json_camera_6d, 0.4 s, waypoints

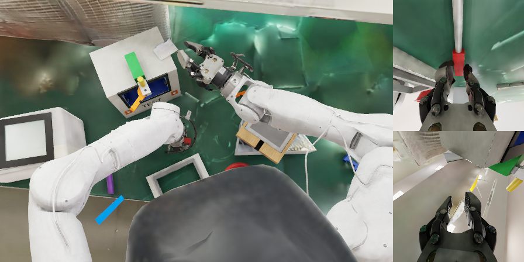R -36 -222 793, -81 -59 -4, -58 80 -18, 29. L -48 32 1034, 16 21 96, 13 -97 19, 21. Camera 1038, 0 -21 -98
{"right": {"position": [-0.036, -0.222, 0.793], "rotation": [-0.142, 0.124, 0.982, -0.576, 0.797, -0.184], "gripper": 0.029}, "left": {"position": [-0.048, 0.032, 1.034], "rotation": [-0.979, -0.096, 0.181, 0.132, -0.972, 0.195], "gripper": 0.021}}

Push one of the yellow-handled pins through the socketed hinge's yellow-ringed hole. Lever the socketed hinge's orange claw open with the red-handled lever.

{"right": {"position": [-0.034, -0.210, 0.798], "rotation": [-0.094, 0.131, 0.987, -0.548, 0.821, -0.161], "gripper": 0.030}, "left": {"position": [-0.051, 0.032, 1.035], "rotation": [-0.979, -0.096, 0.179, 0.131, -0.971, 0.198], "gripper": 0.040}}
